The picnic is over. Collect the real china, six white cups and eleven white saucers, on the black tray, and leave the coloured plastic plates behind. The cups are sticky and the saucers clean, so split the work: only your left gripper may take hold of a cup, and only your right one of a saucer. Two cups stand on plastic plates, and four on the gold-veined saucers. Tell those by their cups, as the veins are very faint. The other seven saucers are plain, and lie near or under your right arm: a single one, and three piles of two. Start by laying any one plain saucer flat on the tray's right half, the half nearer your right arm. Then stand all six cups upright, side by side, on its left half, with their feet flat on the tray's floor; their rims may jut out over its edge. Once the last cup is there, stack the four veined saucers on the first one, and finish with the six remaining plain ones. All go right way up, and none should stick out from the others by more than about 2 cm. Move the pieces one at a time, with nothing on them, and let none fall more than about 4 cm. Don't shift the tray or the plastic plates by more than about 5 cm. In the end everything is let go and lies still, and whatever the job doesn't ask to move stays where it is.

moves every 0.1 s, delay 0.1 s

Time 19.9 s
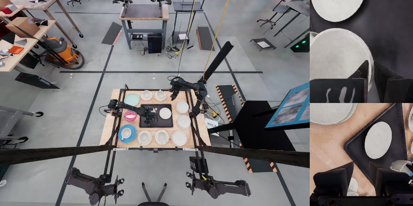C566 R554737363472582450455443431030 L492745314531594515476523406006

L501500498
hold
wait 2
L500505500
L500510500500500498495
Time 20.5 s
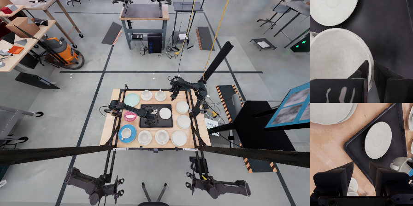C566 R554737363472582450455443431030 L493745314532594516476524406006

L499512501
L500509500
L500508500
L499509500
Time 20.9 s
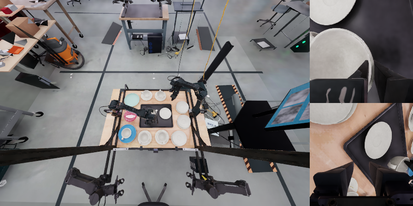C566 R554737363472582450455443431030 L493749314533593516476524406006

L499509500
L500508500
L500507499
L500506499
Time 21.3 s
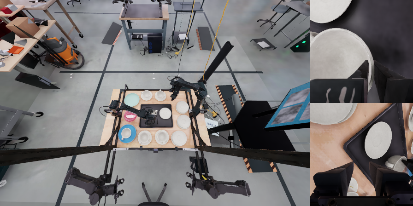C566 R554737363472582450455443431030 L492752314533593516476524406006

L500504501
L500502501
L499501500500500500514
L500500500501500500511
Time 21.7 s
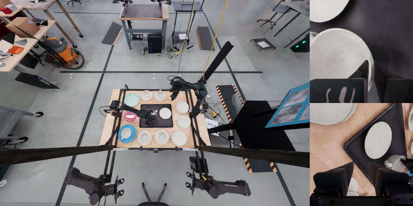C566 R554737363472582450455443431030 L492753314533593516476524406007

L500501500501500500508
hold
hold
hold
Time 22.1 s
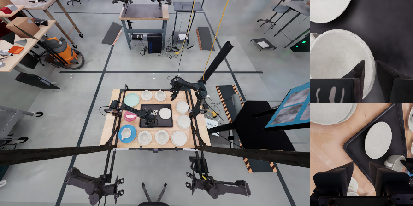C566 R554737363472582450455443431030 L493753314534593516476525406016

L499494499
L499488497
L499479495
L499475494
L499476496500500500516
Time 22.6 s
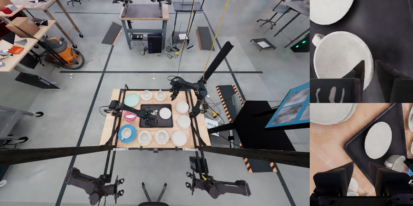C566 R554737363472582450455443431030 L492746312533593516476525406016

L500478498500500500516
L500488500500499500510
L501496499
L501499500
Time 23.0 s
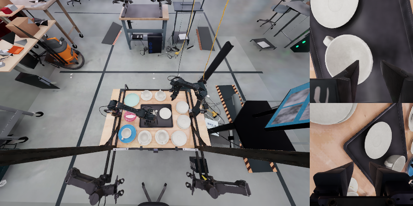C566 R554737363472582450455443431030 L492741312533593516477525406031

hold
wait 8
L504501497498499499500
L513500487495495496500
L526499473489491492500
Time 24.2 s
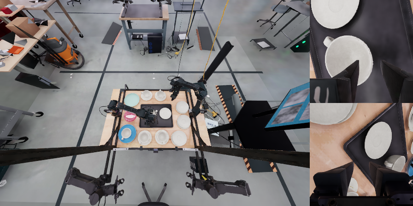C566 R554737363472582450455443431030 L495741310535593515480523405031

L537498461484486489500
L542498452480484488500
L542498447478484488500
L538497447478485490500
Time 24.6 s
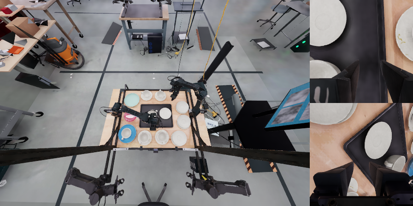C566 R554737363472582450455443431030 L510741292547588502503501400031

L532498452479487492500
L524498461483490494500
L515499475489494497500
L506499490496497499500
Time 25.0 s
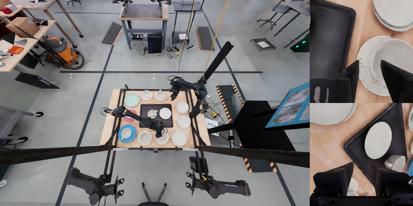C566 R554737363472582450455443431030 L520741276555583490517477404031

L502499498
hold
hold
hold
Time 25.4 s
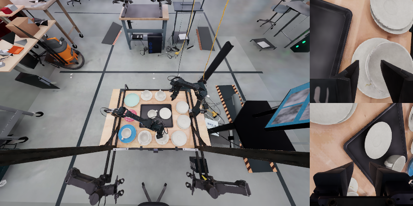C566 R554737363472582450455443431030 L521741276555583490518477404031

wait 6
L501506499499500499500
L501512496499499497500
L502513495499499496500
L501510496
L501509498
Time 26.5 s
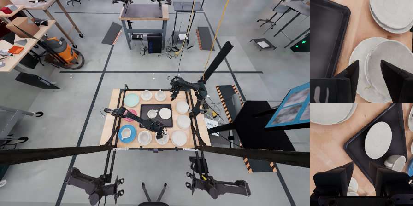C566 R554737363472582450455443431030 L521745274558580489517475405031

L501511498
L501514498
L501513498
L500510497500499500493
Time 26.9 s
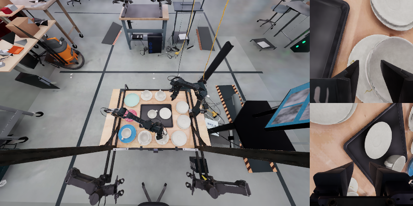C566 R554737363472582450455443431030 L521750274558581490517475405031

L500509498500500500493
L500505499500500500489
L500503500500500500493
L500500499500500500478
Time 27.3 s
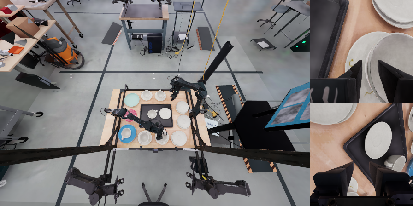C566 R554737363472582450455443431030 L521752273558580490518475405019

L500500500500500500481
L500499500500500500492
L500501500500500500494
L500501500500500500494
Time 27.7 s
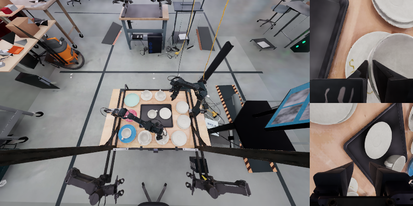C566 R554737363472582450455443431030 L521752273559580490518475405007

L500500500500500500494
L500497500
L500492500
L500483500
L501473501
L496466502
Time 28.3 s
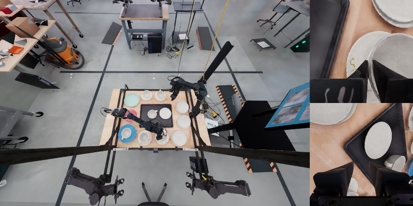C566 R554737363472582450455443431030 L521748273557581490518476405007

L490465505
L492479503
L498491501
L501498499
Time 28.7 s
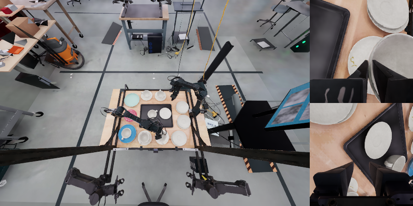C566 R554737363472582450455443431030 L518739274558581490518475405007

hold
L501496500
L501497501
L501498499
hold
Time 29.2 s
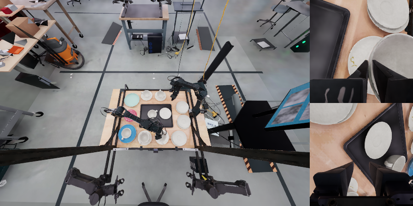C566 R554737363472582450455443431030 L519739274558581490518475405007

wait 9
L498501503500498501494
L493504509499493502494
L485506517499486503494
L479508525499479504494
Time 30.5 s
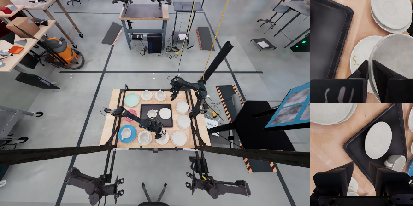C566 R554737363472582450455443431030 L516740277557582495527475407007

L474510532500474505494
L470510536500472504494
L467508537500471502494
L466508537501472500494
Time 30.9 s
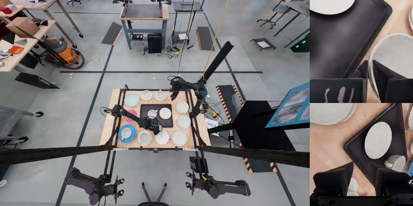C566 R554737363472582450455443431030 L504744291551585516561478424007

L468506534502474499494
L472504530502477498494
L479502522502483498494
L487501513501490498494
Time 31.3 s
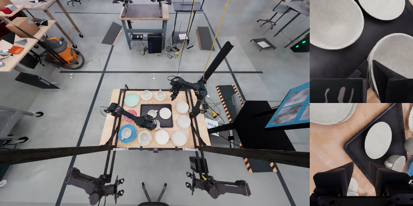C566 R554737363472582450455443431030 L493745302544583535582479446007

L495499506500496499494
L498499501
L500499499
hold
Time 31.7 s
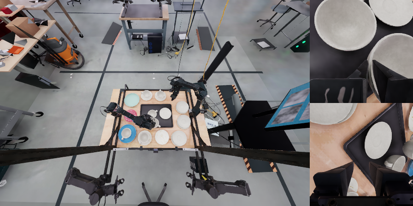C566 R554737363472582450455443431030 L491745304544582536583478449007

hold
L501505501499500498494
L501510502498500497494
L501511502
L500508501
L500507500
